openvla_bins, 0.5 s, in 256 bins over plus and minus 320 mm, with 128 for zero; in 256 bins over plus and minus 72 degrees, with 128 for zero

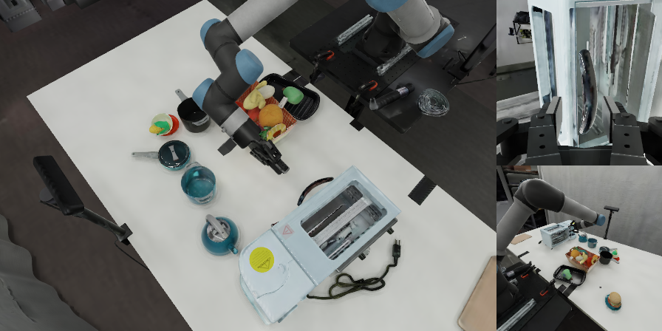R 87 6 873, 71 70 13, -27 10 96, 33. Camera 1018, 0 -45 -89

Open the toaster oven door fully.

147 139 137 127 129 128 98
